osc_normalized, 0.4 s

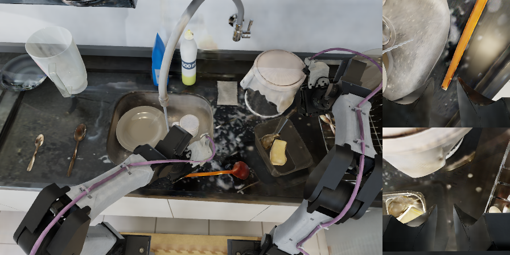R 437 -359 140, 57 15 -81, 29 -96 3, 21. L 238 44 53, 28 -38 -88, -88 -47 -8, 30. Camera -32 0 849, 48 1 -88, 4 -100 1

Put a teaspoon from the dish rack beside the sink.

[0.166, -0.258, -0.011, 0.032, -0.016, -0.328, 0.53, 0.018, -0.350, 0.001, 0.035, 0.064, -0.206, 0.30]
